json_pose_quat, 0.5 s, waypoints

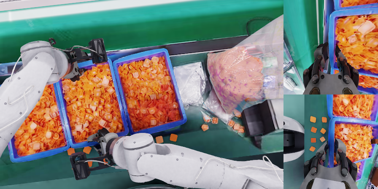R 319 133 97, 25 54 -81, 92 12 37, 21. L 558 154 99, 23 -28 -93, -97 -12 -20, 21. Camera 240 6 1151, 19 -2 -98, -12 -99 0
{"right": {"position": [0.319, 0.133, 0.097], "rotation": [0.070, -0.590, -0.745, -0.304], "gripper": 0.021}, "left": {"position": [0.558, 0.154, 0.099], "rotation": [0.026, 0.727, -0.662, 0.183], "gripper": 0.021}}

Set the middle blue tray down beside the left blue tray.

{"right": {"position": [0.301, 0.137, 0.157], "rotation": [0.069, -0.588, -0.745, -0.306], "gripper": 0.000}, "left": {"position": [0.540, 0.159, 0.158], "rotation": [0.025, 0.727, -0.661, 0.184], "gripper": 0.000}}
